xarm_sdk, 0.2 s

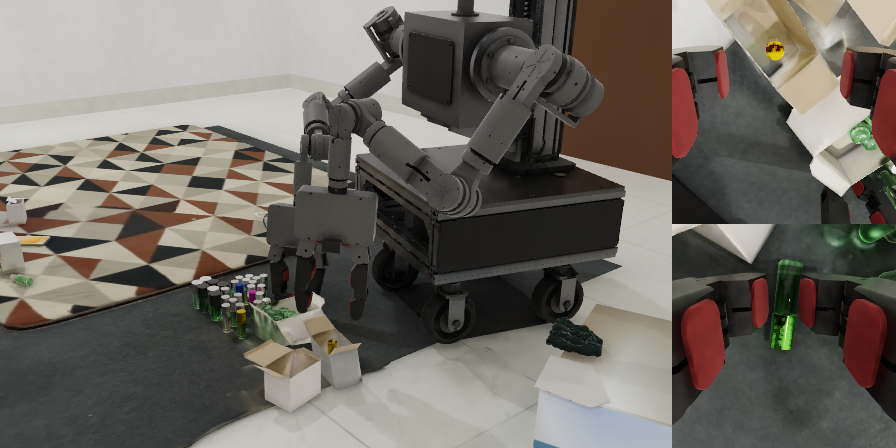R 413 -112 18, 12 14 -98, 72 -69 -1, 37. L 417 192 165, 5 -4 -100, 84 -54 6, 106. Camera 941 1679 947, -32 -88 -34, -94 34 0
right.set_servo_cartesian([413.3, -111.9, 18.1, -179.6, -10.8, 46.2])
right.set_gripper_position(299)
left.set_servo_cartesian([416.6, 192.3, 165.1, 176.4, 0.6, 57.2])
left.set_gripper_position(850)

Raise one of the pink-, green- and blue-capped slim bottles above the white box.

right.set_servo_cartesian([413.5, -112.3, 11.8, -179.7, -10.6, 46.1])
right.set_gripper_position(0)
left.set_servo_cartesian([417.0, 194.1, 163.9, 176.5, 0.3, 57.1])
